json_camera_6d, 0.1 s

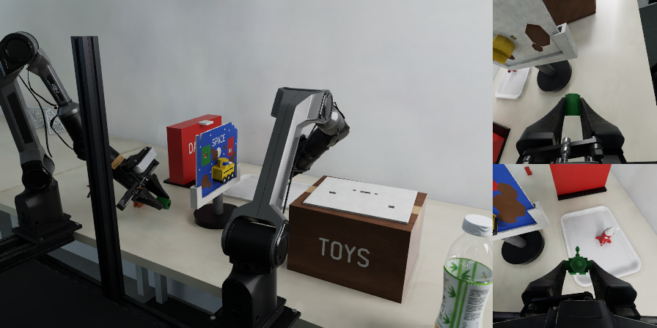R 104 34 1164, -51 56 65, 68 -21 70, 44. L -216 92 1049, 74 64 23, -36 65 -67, 25. Camera 491, 0 -95 -31
{"right": {"position": [0.104, 0.034, 1.164], "rotation": [-0.531, -0.801, 0.277, 0.679, -0.207, 0.704], "gripper": 0.044}, "left": {"position": [-0.216, 0.092, 1.049], "rotation": [0.574, -0.413, -0.707, -0.355, 0.652, -0.670], "gripper": 0.025}}

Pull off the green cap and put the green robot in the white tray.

{"right": {"position": [0.117, 0.051, 1.203], "rotation": [-0.529, -0.798, 0.290, 0.703, -0.221, 0.676], "gripper": 0.000}, "left": {"position": [-0.216, 0.104, 1.048], "rotation": [0.574, -0.522, -0.631, -0.327, 0.561, -0.761], "gripper": 0.000}}
